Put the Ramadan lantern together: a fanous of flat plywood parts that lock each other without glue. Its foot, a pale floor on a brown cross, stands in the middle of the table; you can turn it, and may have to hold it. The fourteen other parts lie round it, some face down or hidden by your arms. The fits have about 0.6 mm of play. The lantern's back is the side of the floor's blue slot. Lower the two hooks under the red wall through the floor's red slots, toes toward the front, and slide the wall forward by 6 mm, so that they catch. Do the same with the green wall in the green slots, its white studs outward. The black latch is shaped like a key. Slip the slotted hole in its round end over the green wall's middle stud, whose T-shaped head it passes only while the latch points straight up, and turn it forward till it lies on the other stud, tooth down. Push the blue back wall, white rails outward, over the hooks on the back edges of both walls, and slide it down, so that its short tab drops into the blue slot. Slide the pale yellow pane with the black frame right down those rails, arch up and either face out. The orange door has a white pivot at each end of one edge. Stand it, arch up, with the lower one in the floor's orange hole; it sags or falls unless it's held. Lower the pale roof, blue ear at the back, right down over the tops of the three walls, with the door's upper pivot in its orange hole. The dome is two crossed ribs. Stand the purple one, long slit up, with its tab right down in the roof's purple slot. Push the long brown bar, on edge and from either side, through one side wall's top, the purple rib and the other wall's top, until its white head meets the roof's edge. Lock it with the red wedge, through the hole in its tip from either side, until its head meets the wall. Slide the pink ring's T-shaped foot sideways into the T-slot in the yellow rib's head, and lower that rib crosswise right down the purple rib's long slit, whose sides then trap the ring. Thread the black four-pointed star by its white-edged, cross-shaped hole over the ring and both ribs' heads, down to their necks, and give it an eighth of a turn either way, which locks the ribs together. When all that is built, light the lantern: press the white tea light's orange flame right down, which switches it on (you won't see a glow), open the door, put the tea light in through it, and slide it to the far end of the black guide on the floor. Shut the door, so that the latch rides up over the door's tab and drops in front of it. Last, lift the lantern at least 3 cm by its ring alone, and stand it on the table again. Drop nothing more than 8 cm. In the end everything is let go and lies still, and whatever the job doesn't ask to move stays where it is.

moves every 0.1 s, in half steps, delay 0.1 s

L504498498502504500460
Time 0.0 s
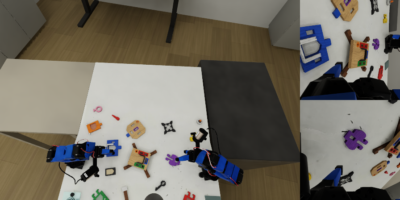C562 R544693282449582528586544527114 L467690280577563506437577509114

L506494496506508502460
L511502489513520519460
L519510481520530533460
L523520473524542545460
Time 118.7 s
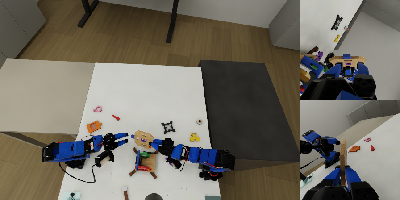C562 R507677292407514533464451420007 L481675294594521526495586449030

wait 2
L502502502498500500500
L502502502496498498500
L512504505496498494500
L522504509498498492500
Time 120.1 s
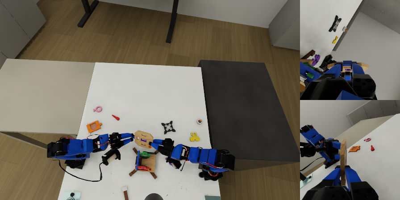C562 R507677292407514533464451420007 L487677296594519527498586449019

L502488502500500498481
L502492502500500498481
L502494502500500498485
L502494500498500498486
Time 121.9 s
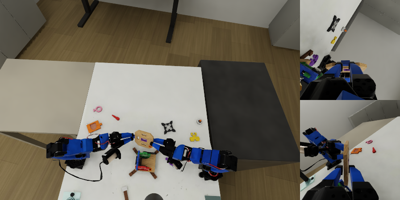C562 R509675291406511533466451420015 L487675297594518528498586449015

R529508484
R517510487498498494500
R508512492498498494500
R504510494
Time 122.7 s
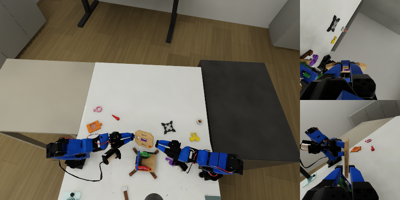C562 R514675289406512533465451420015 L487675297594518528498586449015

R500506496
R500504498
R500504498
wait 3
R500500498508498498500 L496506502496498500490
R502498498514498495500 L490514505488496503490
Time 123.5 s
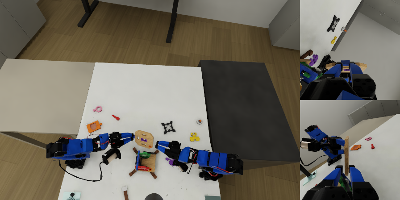C562 R514675288406514532466452420015 L487675297594518528499586448015

R504498492535490484500 L479528513468486508490
R503494486555484473500 L469540520450478511490
R503488482569480470500 L459552524439468511490
R503480482579476472500 L453558524432460510490
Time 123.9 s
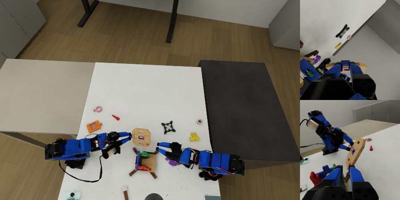C562 R515676286406520528468484406015 L483681299590531532503567426015

R505482480581474470500 L447562521431454512490
R505486478579472470500 L447560519430450510490
R505486478579470472500 L451562515436450509490
R505488478581468474500 L450564509442450509490
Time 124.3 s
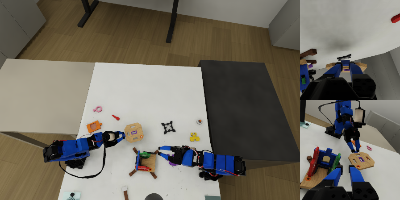C562 R516674281407529521494546411015 L473693304576553538530523407015

R505488478581464476500 L464558504460464508490
R507490478579464474500 L478546503478480505490
R507490476577462476500 L490526503490490503490
R507490476577458480500 L494514500
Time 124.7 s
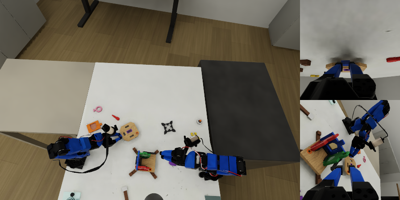C562 R518673277409538515529585456015 L467703305565566538550501413015

R509492476579456480500 L500508502500498498490
R509492476577454480500 L502510502
R511492475575454482500 L500510502
R513494477575452484500 L500508502
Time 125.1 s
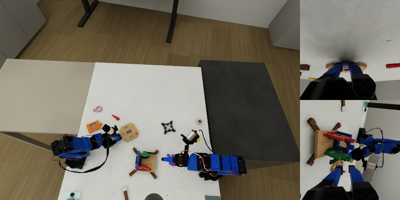C562 R520672271412548508548585522015 L467705305564567538550500414015

R513496479575450486500 L500508502
R513496479575446488500 L498508502
R513498479573446486500 L498506500
R515500481571444486500 L496504500
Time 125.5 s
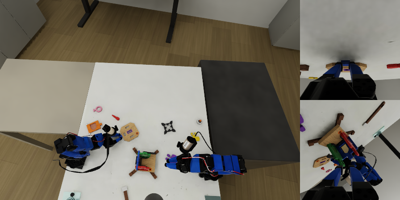C562 R523672266417556503535549580015 L467706305566565538550500414015

R517502483571442488500 L496504500
R517502485569440488500 L498504500
R515500487562444491500 L498504500
R513500489552450493500 L498504500
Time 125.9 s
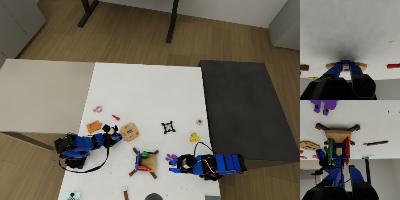C562 R527673262423564497490492599015 L467706305566565538550500414015

R508500494532470496500 L498504500
R502498498514486499500
R500496500506494500500 L496502498
hold
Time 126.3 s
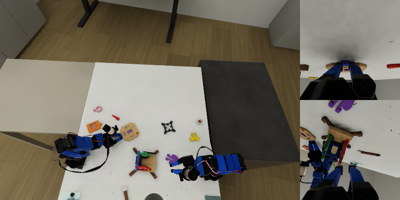C562 R528674261425566496476478595015 L468706305566565538550500414015

hold
hold
hold
hold
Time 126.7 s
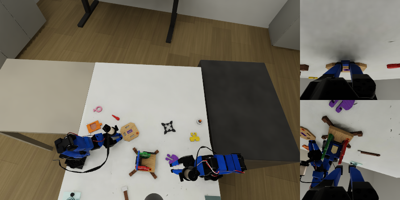C562 R528673261425566496476478594015 L468706305566565538550500414015

hold
hold
R502500500 L502500496500502500514
R502498500498500504500 L504500492498504500509
R504496502 L504500492498504500506
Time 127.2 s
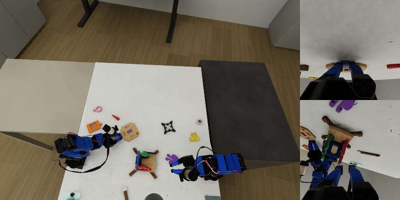C562 R528673261425566496475478594015 L467706305565565538551500414020

R506498502 L506498494
R506500500 L502498494
R504500500 L500496494
L498484492502504500500
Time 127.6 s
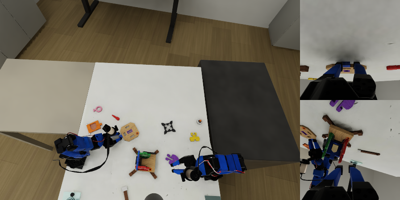C562 R529673261424565496476478594015 L467706305565566538551499414023

L495472490504506500500
L496464502514510505537
L497462512521514511537
L493472520531528526525
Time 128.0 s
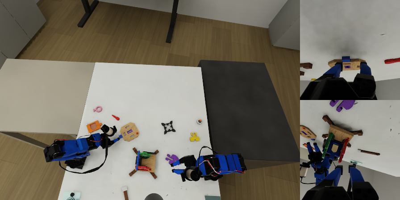C562 R529672261424565496476477594015 L464702304561570537545507411053

L491484528540540540507
L489490529538544546500
L487490529537546548500
L485492529532548546500
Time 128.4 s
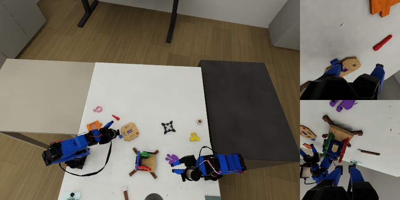C562 R529673261424565496476477594015 L462700309551576540512540409059

L485492529530550546500
L483494527525554549500
L483494525522554547500
L481496525518556545500
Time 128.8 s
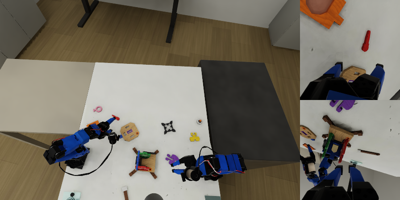C562 R529673261424565496476477594015 L458700314537584540461553425059

L481496523514558543500
L479496521510558542500
L477496519508560540500
L477496519506562538500
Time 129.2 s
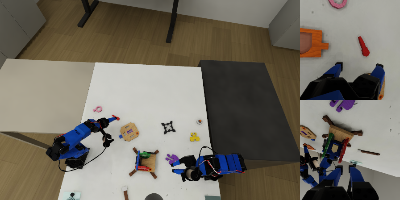C562 R529673261424565496476477594015 L452700318523591535418538457059

L475498517502562536500
L473498515500564534500
L471496514498566530500
L466496508493564528500
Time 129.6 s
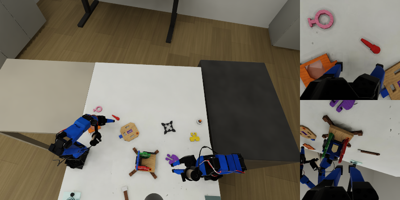C562 R529673261424565496476477594015 L446700321512596527401512502059

L464496502491566524500
L464496498491568520500
L464496494489568519500
L463496490487566515500
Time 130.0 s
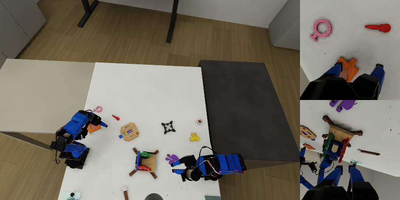C562 R529673261424565496476477594015 L438700320504599515414496551059

L463494490487568511500
L468494492488560507500
L474496491488552505500
L484496497492532502500
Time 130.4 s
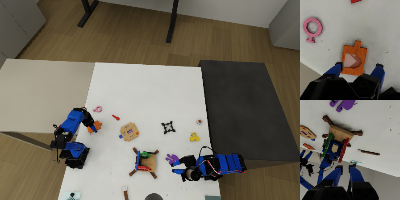C562 R529673261424565496476477594015 L430700317500600504447497585059

L494496500498514500500
L498496502500508500500
L500496504
L500496504
